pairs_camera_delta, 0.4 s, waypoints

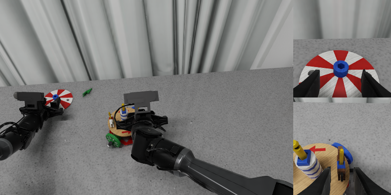R -22 58 660, -13 -17 98, 99 -9 12, 27. L -368 13 804, 4 -48 88, 100 2 -3, 47. Camera 654, 0 -66 -75

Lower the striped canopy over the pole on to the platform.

R: position x=+0 y=+0 z=+0 grip=+1 | L: position x=+0 y=-19 z=+34 rotation rx=+0.0 ry=-0.1 rz=+0.4 grip=-1
